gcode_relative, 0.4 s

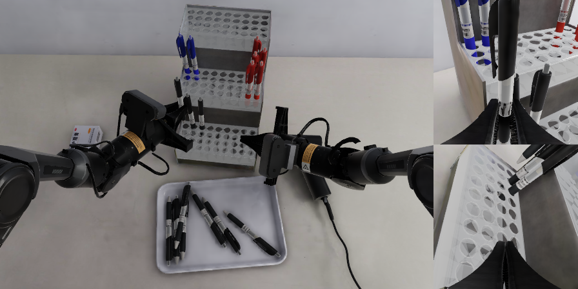R 423 -33 75, 45 81 -38, 74 -11 66, 0. L 454 113 136, 81 -52 -26, -54 -84 0, 10. Camera 12 5 718, 52 4 -85, 4 -100 -2

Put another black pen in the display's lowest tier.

T1 G91 G1 X-0.6 Y0.8 Z0.0 A-0.3 B-0.4 C0.0 S0.0
T2 G91 G1 X1.2 Y-1.0 Z-0.1 A0.0 B0.0 C0.0 S0.0
